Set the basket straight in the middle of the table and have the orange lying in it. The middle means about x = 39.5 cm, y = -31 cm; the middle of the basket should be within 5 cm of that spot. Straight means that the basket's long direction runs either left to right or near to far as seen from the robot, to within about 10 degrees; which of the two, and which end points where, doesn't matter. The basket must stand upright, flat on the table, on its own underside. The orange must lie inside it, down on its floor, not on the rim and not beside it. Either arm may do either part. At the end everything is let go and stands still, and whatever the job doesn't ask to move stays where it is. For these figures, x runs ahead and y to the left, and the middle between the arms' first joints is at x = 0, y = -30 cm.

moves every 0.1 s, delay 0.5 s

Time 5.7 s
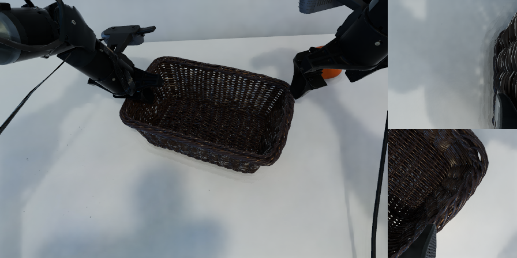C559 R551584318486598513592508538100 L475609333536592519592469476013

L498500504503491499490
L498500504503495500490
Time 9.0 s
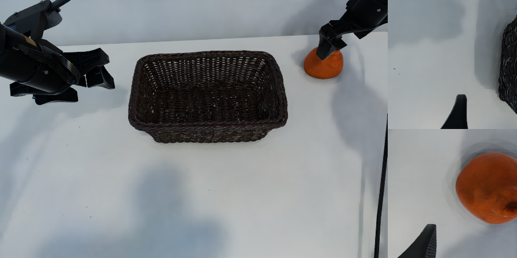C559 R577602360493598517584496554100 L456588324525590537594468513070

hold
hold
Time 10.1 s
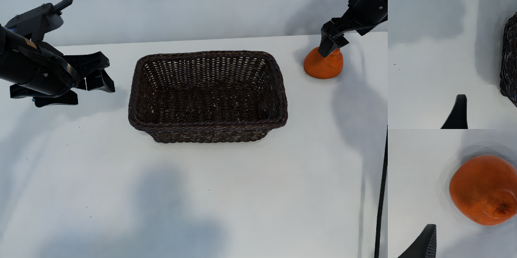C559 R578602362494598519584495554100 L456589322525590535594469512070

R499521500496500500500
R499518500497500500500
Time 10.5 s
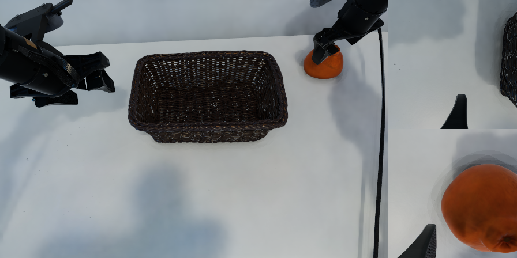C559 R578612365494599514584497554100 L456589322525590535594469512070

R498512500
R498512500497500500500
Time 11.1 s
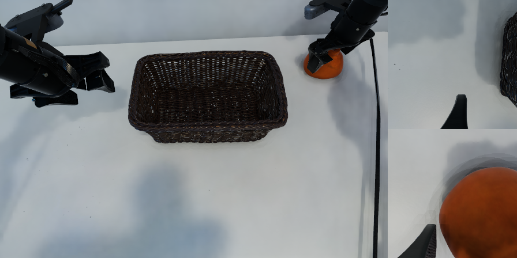C559 R579619366494599510584499555100 L456589322525590535594469512070

R498503498
R497503498
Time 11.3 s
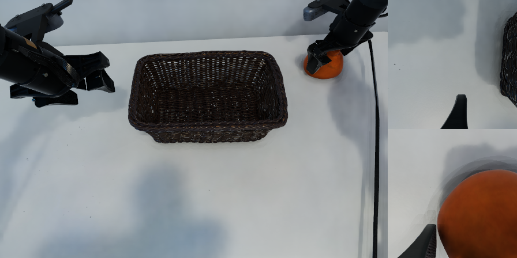C559 R579620366494599510584499555100 L456589322525590535594469512070

R497503498
R498503498
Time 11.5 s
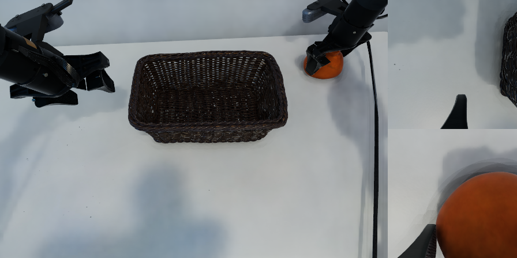C559 R579622366494599509584500555100 L456589322525590535594469512070

R499503498
R499502499
R499502499
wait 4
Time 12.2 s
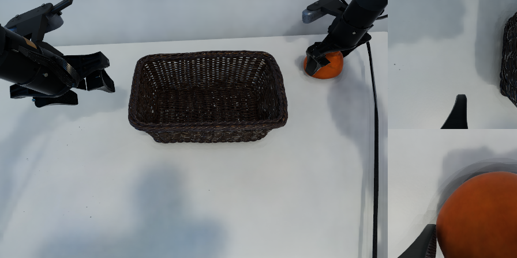C559 R579622366494599509584500555100 L456589322525590535594469512070

R500499500500500500494
R500499500500500500494
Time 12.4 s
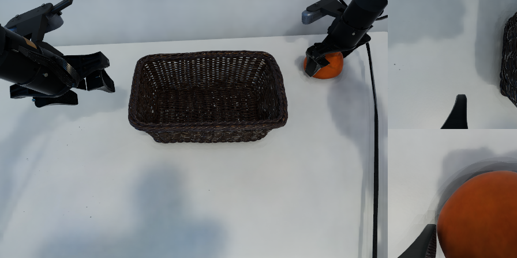C559 R579622366494600508584500555100 L456589322525590535594469512070

R500499500500500500488
R500499500500500500488
R500498500500500500488
R500498500500500500488
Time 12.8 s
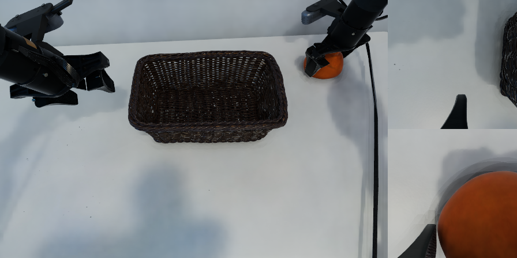C559 R579622366494600508584500555099 L456589322525590535594469512070

R497494499501500500488
R495490498501501500494
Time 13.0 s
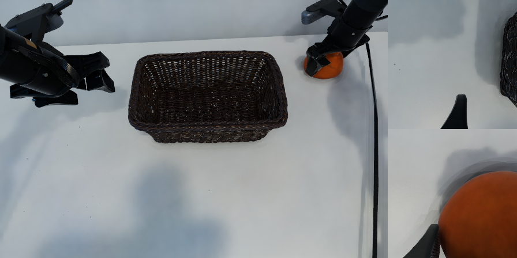C559 R578622366494600508584500555092 L456589322525590535594469512070

R487476494503502501494
R480461490505502502494
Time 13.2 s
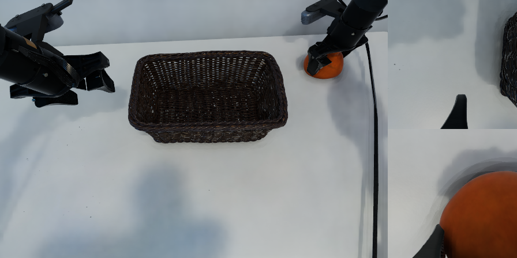C559 R578622366494600508584500555084 L456589322525590535594469512070

R472445488508502502504
R467434489511503503500
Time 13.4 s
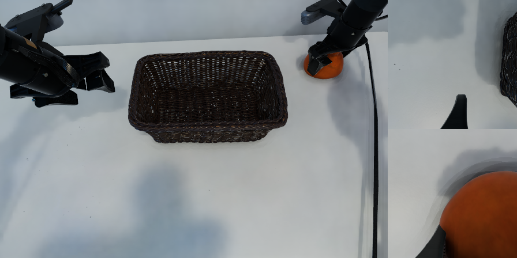C559 R578622366494600508584500555083 L456589322525590535594469512070

R463433488511504503500
R460435486511504503500
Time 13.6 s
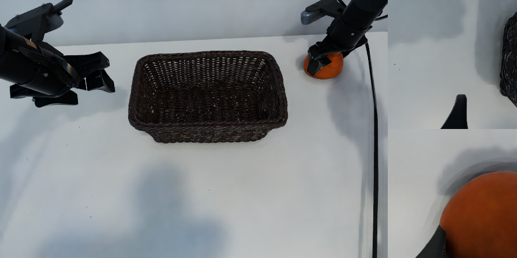C559 R578622365495600507584501554083 L456589322525590535594469512070

R454446481508505503500
R449454475506505503500
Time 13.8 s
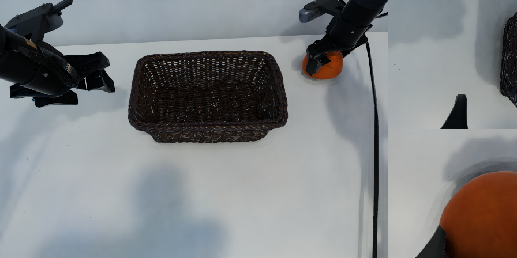C559 R575617362494600507585501553083 L456589322525590535594469512070

R444469470503505503500
R441480468501505503500
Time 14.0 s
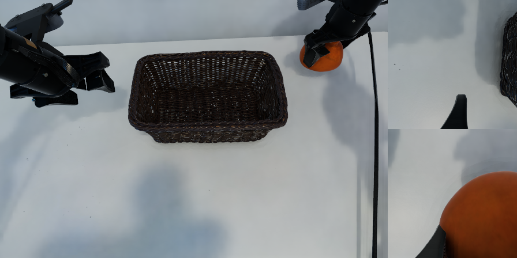C559 R569607360494599512585499552083 L456589322525590535594469512070

R440490467499506502500
R439495467499506502500
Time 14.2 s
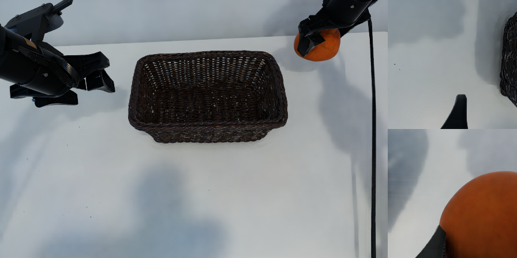C559 R562597358492598518586498550083 L456589322525590535594469512070

R441501468498506501500
R443505469497505501500
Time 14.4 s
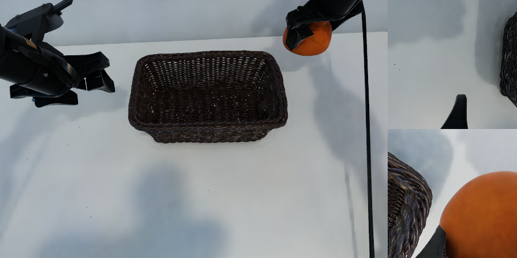C559 R553590353492598520588498548083 L456589322525590535594469512070

R453509474497504500500
R460513479497503499500
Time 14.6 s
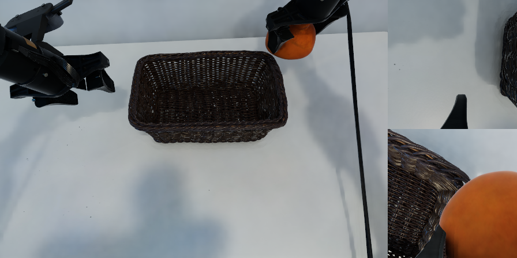C559 R543588348491598520589499546083 L456589322525590535594469512070

R472511487
R482506494500502500500
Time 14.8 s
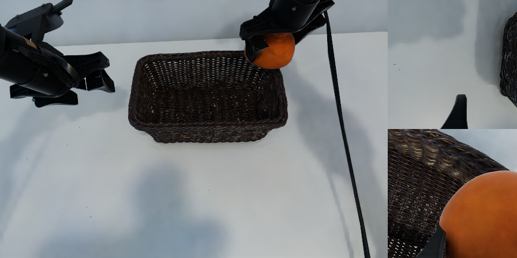C559 R533589342491598518590500543083 L456589322525590535594469512070

R492501500
R496497503
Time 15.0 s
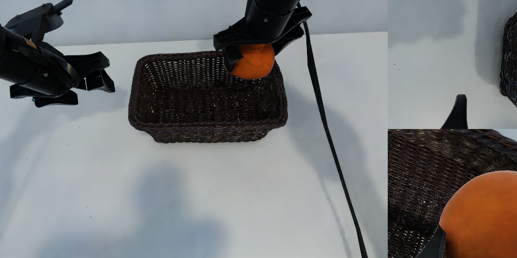C559 R523590337492598517591501542083 L456589322525590535594469512070

R498496504
R498496504
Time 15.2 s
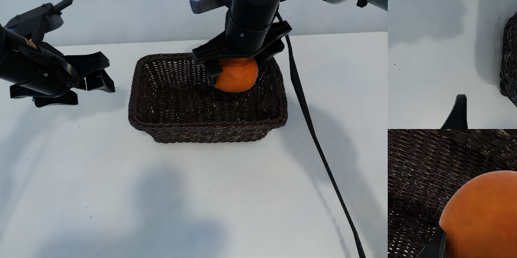C559 R516593332493599514591501541083 L456589322525590535594469512070

R499496504
R499496504
